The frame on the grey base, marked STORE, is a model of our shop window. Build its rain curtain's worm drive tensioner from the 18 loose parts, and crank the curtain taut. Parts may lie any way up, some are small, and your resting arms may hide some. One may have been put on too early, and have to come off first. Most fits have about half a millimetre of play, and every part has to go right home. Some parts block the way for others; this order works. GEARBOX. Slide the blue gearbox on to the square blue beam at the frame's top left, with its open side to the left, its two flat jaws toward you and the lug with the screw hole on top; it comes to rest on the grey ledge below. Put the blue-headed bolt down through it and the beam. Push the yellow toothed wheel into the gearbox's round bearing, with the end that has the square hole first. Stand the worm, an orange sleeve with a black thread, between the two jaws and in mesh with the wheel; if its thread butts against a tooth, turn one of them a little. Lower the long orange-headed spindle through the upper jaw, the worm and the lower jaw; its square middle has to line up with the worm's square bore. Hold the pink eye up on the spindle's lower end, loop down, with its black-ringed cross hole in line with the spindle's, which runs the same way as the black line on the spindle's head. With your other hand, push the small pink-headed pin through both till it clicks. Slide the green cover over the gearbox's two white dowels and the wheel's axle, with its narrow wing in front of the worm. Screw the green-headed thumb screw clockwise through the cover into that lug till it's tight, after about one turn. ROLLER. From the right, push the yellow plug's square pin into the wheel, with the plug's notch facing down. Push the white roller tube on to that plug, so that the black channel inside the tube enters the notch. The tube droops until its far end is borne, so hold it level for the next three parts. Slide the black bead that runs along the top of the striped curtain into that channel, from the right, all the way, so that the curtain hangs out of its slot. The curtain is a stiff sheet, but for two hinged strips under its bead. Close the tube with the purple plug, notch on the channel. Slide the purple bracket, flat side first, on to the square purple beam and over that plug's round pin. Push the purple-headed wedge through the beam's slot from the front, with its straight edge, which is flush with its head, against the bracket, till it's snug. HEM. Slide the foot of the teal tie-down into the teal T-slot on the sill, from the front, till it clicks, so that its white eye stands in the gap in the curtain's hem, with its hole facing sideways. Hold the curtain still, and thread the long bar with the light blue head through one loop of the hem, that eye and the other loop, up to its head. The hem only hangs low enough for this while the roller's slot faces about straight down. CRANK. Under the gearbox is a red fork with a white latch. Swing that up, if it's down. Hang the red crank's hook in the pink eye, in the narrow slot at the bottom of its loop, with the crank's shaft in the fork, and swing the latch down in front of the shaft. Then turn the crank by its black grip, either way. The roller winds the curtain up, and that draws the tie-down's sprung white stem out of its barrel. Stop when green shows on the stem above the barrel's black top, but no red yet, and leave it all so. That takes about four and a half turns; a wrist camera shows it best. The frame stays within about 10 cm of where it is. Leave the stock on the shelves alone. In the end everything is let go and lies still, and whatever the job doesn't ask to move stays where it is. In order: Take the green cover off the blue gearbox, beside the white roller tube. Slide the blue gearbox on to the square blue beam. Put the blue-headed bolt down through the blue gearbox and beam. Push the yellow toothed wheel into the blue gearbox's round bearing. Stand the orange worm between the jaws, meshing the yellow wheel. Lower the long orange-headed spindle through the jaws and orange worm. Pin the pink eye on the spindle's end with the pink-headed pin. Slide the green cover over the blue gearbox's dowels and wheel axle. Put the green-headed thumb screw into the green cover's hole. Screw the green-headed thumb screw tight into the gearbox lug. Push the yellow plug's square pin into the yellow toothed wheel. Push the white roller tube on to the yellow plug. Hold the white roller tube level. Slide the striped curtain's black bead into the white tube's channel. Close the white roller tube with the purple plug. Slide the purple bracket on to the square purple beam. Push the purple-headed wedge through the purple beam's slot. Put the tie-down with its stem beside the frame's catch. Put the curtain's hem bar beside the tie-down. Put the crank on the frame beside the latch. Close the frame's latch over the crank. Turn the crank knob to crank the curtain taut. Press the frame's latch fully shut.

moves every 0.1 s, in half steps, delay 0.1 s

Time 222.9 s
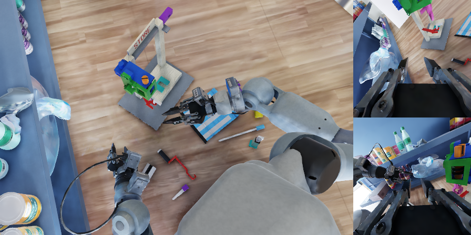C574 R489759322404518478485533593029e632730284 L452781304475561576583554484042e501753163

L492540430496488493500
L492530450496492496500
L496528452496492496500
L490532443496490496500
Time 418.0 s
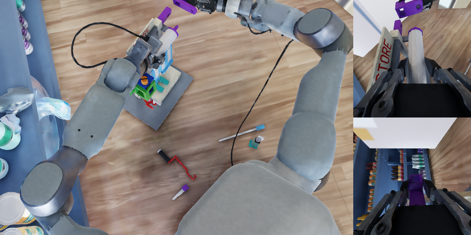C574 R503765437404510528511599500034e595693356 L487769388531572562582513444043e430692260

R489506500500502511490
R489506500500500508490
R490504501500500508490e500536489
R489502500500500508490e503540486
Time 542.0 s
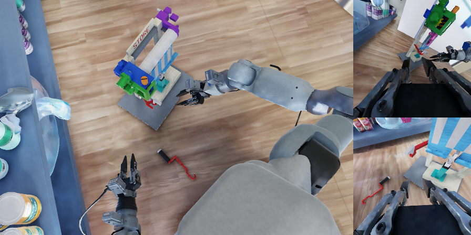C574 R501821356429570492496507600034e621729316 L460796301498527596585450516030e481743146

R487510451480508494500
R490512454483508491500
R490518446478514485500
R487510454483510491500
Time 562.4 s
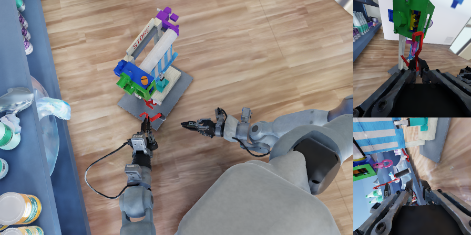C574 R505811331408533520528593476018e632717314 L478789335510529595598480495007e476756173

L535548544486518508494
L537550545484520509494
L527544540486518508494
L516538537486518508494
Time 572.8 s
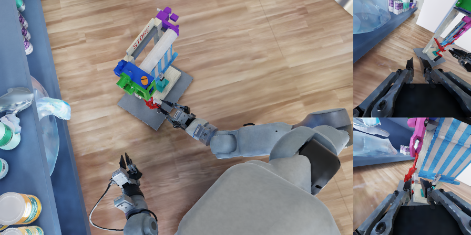C574 R483812353424525560553471579024e614740307 L453810304473546585582465545017e479748154

hold
R495498494510500493500
R491500487520500486500
R486502480525500485500
R488506481523500484500
R489512483523500484500
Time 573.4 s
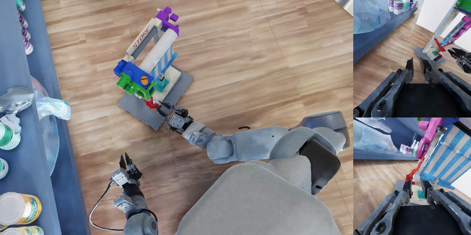C574 R481812351427523565550452573024e611743305 L453810304473546585582465545017e479748154

R491512481525500482500
R493514484528500480500
R493514487530498480500
R495516491530498480500
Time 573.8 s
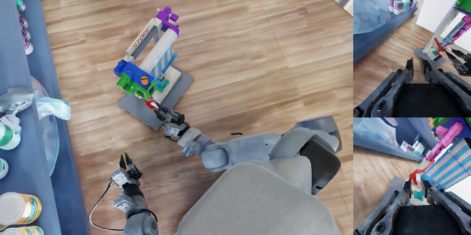C574 R480813349430519569542433561024e606746303 L453810304473546585582465545017e479748154

R497518494529500478500
R499518496528500480500
R499518496528500480500
R500514497517500486500
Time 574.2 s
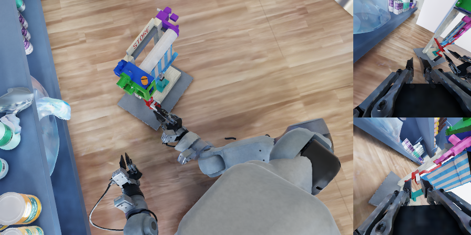C574 R479816348433514572530416545024e602749302 L453810304473546585582465545017e479748154

R500506497504500496500
hold
hold
hold
R512494492500500500511
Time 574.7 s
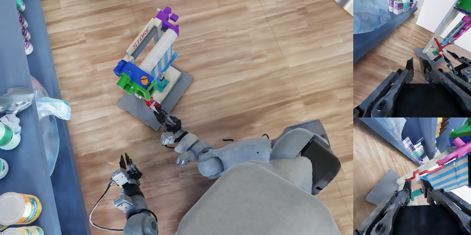C574 R479817348433514573529414543024e602750302 L453810304473546585582465545017e479748154

R522486485500500500511
R529488475500500500508
R529490470
R524498472490500510500
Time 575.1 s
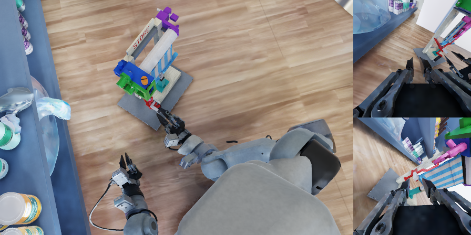C574 R484815345433514573529414543035e605748301 L453810304473546585582465545017e479748154

R519502482477504519500
R517508492472506523500
R516510496475506523500
R517520501474506522500
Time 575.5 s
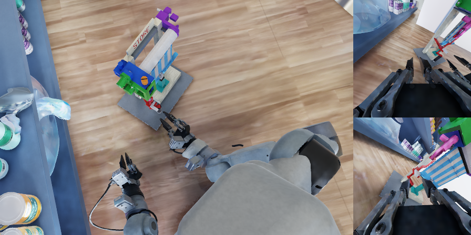C574 R487816342433516572543429556035e608747299 L453810304473546585582465545017e479748154

R517526503474506522500
R514528506474506522500
R514532509474506522500
R511532512474504522500
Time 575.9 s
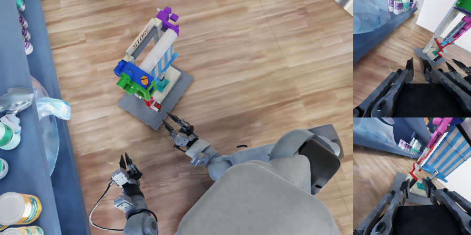C574 R489821342433519571555449566035e608747297 L453810304473546585582465545017e479748154

R512532513474504522500
R509530516474506522500e498506483
R505528514477506519500e495508483
R507518510486504511500
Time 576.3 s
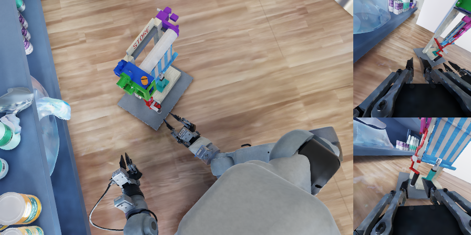C574 R490827344431522569564472572035e608748295 L453810304473546585582465545017e479748154

R504514510487504509500
R500512511485504514500
R498512513485504514500
R498508510491502508500
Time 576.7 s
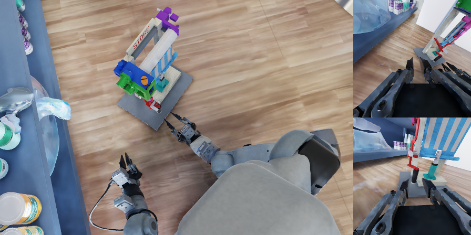C574 R490830346431524569567485572035e607749295 L453810304473546585582465545017e479748154

R495504510488502511500
R494506511484504515500
R493504512484504515500e496506484
R496502507491502508500e499504484
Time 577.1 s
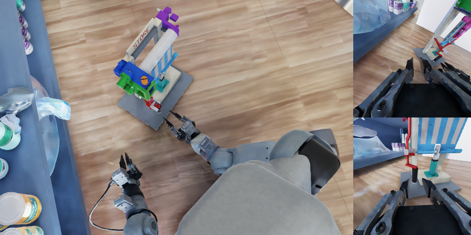C574 R489831347430524567569499572035e606749294 L453810304473546585582465545017e479748154

R503500506
R504502502
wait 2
R493504512
R481508521
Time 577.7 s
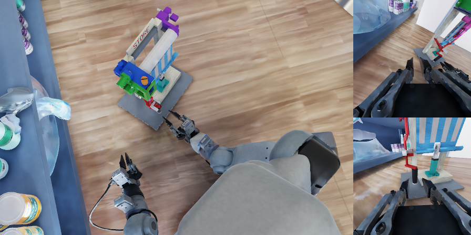C574 R489832348430525567569500572035e606750293 L453810304473546585582465545017e479748154

R482504519
R484502518
R485506517e486510488
R484504518e483512485
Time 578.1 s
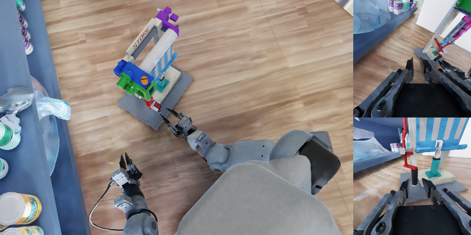C574 R485833352430525567569500572035e603751293 L453810304473546585582465545017e479748154

R493502512
R495504510
R490502510
R487502512
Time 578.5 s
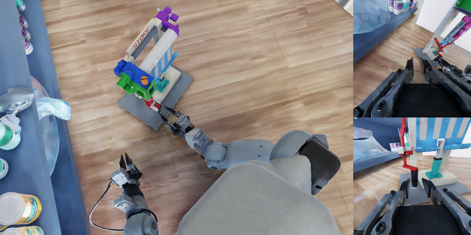C574 R484834353430525567570500572035e601753292 L453810304473546585582465545017e479748154

R488502514
R488502514e486508488
R493502510e492506486
R500502506
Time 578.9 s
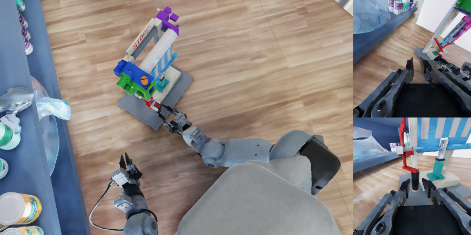C574 R481834356430524567570500572035e599754291 L453810304473546585582465545017e479748154

R503504500
hold
R500500497500500500465
R500500500500500500465
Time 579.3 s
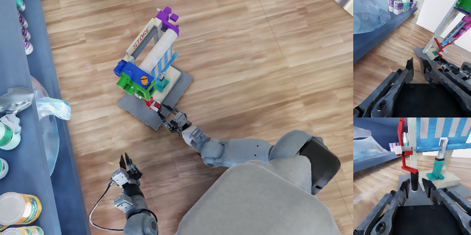C574 R482834356430524568570500572024e599754291 L453810304473546585582465545017e479748154

R500500500500500500476
R500498500500500500481
R500500500500500500481
R500500500500500500481
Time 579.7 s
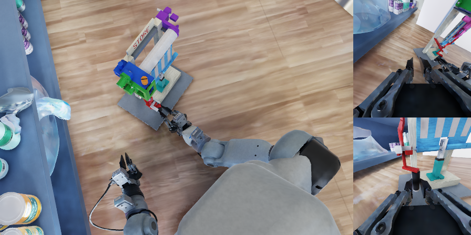C574 R482834356430525567570500572020e598754291 L453810304473546585582465545017e479748154

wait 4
R498500507
R495500515
R489498524
R486500529
R481500526
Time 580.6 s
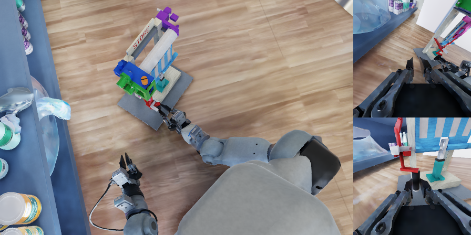C574 R480834359430524567569500572020e597755291 L453810304473546585582465545017e479748154

R475500523e476510495
R473500518e475512491
R471500513
R470500506
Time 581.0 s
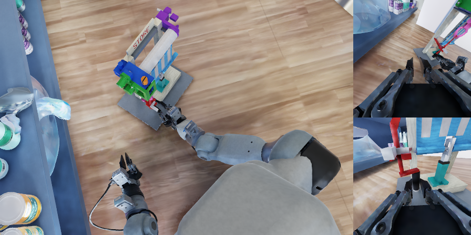C574 R475834362430524567569500572020e592756291 L453810304473546585582465545017e479748154

R469500502
R470500495
R472500491
R476500484
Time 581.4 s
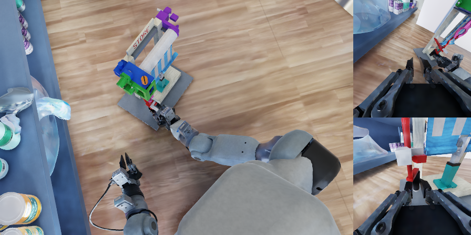C574 R469834361430524567570500572020e588757291 L453810304473546585582465545017e479748154

R478500479
R481500474
R485500470
R493502466
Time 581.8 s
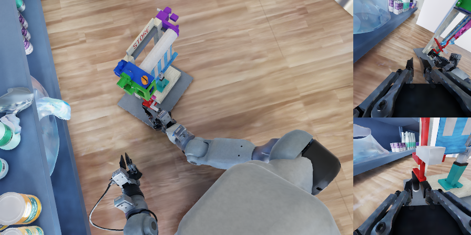C574 R466834357431524568570500571020e587758289 L453810304473546585582465545017e479748154

R498502463
R507500466
R512500466
R519500471
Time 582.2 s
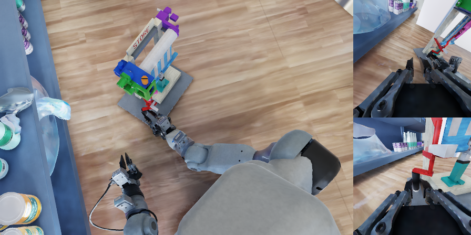C574 R467834350430524568570500572020e588758286 L453810304473546585582465545017e479748154

R525500477
R529500484e524492505
R531500490e525492506
R533500497
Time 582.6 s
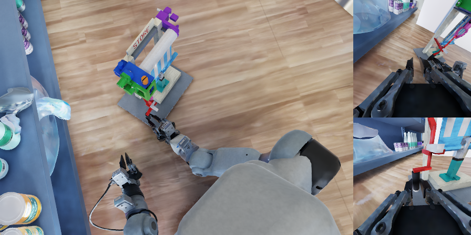C574 R471834346430524567569500572020e592757286 L453810304473546585582465545017e479748154

R534500504
R532500511
R531500515
R529500522
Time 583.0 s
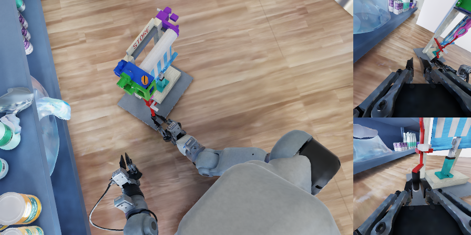C574 R477834347430524567569500572020e597755286 L453810304473546585582465545017e479748154

R526500528
R519500532
R515500533
R507498534e499500499
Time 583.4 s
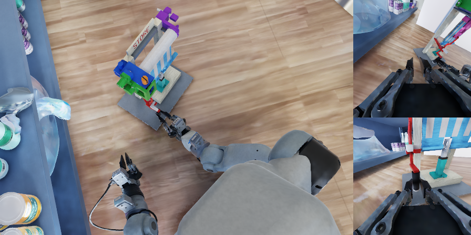C574 R481834352430525567569500572019e598754288 L453810304473546585582465545017e479748154

R502498537e494502497
R493500534
R489500532
R484500529
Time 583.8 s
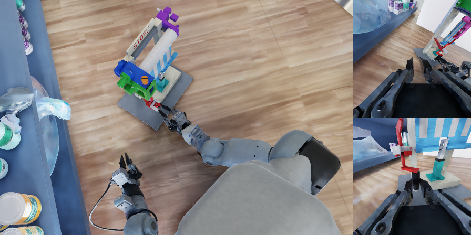C574 R480834358430524567569500572019e597755289 L453810304473546585582465545017e479748154

R479500525
R474500519
R471500516
R469502508
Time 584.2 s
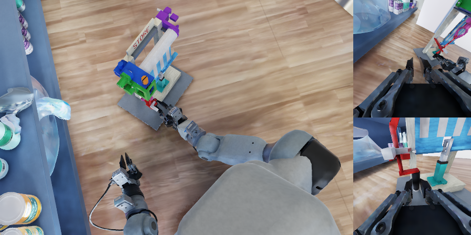C574 R476834362430524567570500572019e593756290 L453810304473546585582465545017e479748154

R467502503e472510493
R469502496
R473502492
R476502487
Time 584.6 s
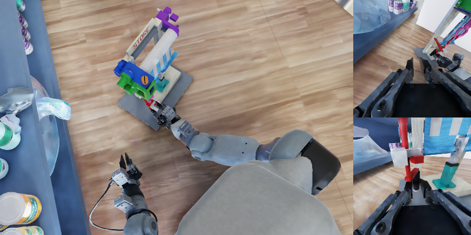C574 R470834361430524568570500572020e589758289 L453810304473546585582465545017e479748154

R477502481
R478502474
R483502470
R490502466
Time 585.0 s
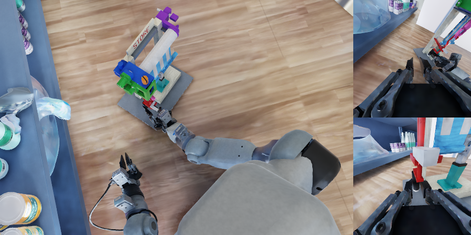C574 R466834358431524568570500571020e587759287 L453810304473546585582465545017e479748154

R496502463
R501502460
R508502465e513496499
R515500469e517494503
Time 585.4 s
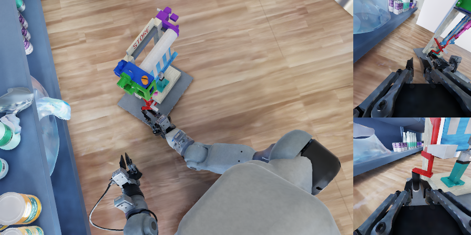C574 R466834351431524568570500572020e588759285 L453810304473546585582465545017e479748154

R519500474
R528500480
R530502485
R534502493
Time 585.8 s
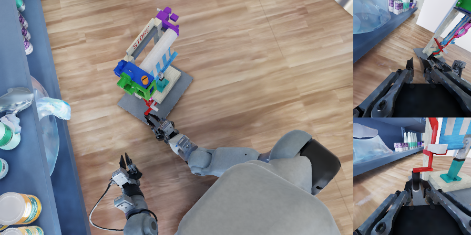C574 R470834347430524567569500572020e592757285 L453810304473546585582465545017e479748154

R535502500
R537502507
R536500515
R532500522
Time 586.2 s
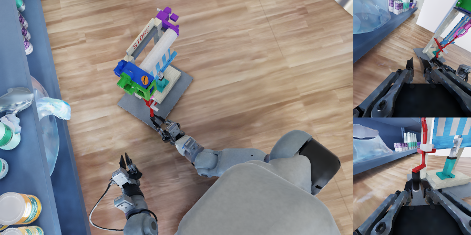C574 R476834347430524567569500572020e596756285 L453810304473546585582465545017e479748154

R529500525
R522500529
R519500532
R512500536
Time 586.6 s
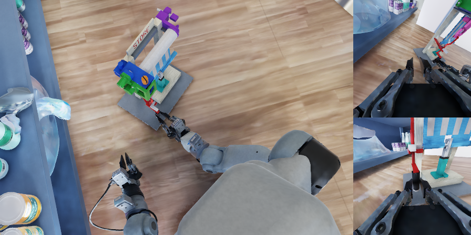C574 R481834351430525567569501572019e598755287 L453810304473546585582465545017e479748154

R507500537
R503500527e497502497
R498500521e493504493
R497500517
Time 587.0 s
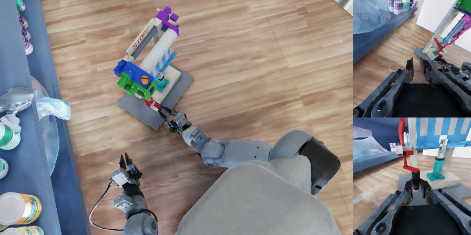C574 R481834356430524567570500572019e598755288 L453810304473546585582465545017e479748154

R495500518
R495500515
R494500514
R492500515
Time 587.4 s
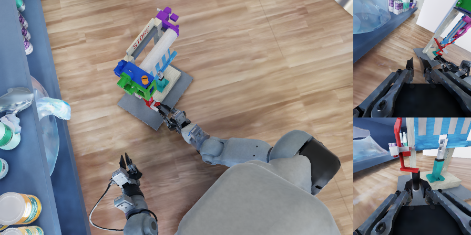C574 R480834358430524567570500572019e597755288 L453810304473546585582465545017e479748154

R491500514
R495500510
R498500504e496504490
Re496502490
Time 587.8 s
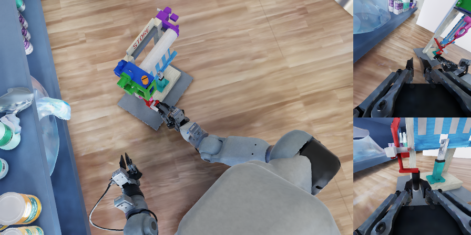C574 R479834360430524567569500572019e596755289 L453810304473546585582465545017e479748154

hold
hold
hold
R497500506
R491500511
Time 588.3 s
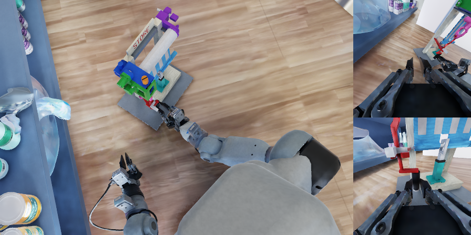C574 R479834360430524567569500572019e595756288 L453810304473546585582465545017e479748154

R480500514
R473500515
R469502510
R466502505
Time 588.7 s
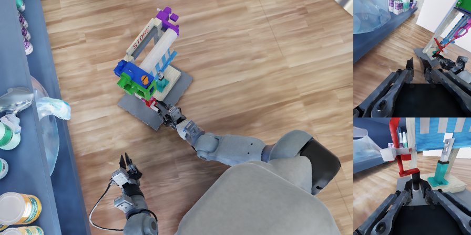C574 R475834362430524568570500572019e592757289 L453810304473546585582465545017e479748154

R466502496
R469502491
R474502484
R474502478
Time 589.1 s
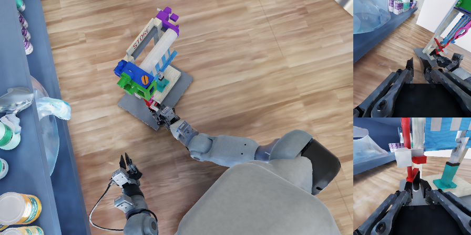C574 R469834361431524568570500571019e588758288 L453810304473546585582465545017e479748154

R478502471
R483502467
R487502460
R493502457
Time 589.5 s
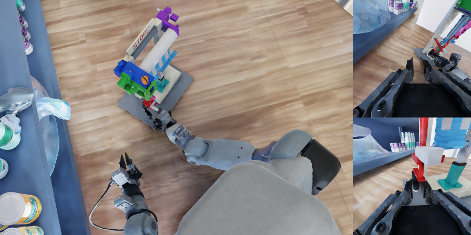C574 R466834356431524568570500571019e587759287 L453810304473546585582465545017e479748154

R501500460e510498499
R503500456e514496500
R513500461
R522502471
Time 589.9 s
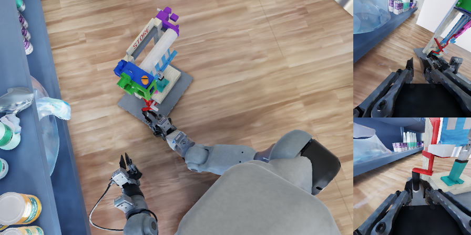C574 R467834350430524568570500572019e589758285 L453810304473546585582465545017e479748154

R529502478
R533502485
R538502494
R540504501
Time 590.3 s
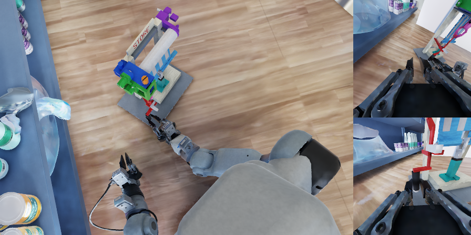C574 R472834346430524567569500572019e593757284 L453810304473546585582465545017e479748154

R538504511
R538504517
R535502525
R530502529
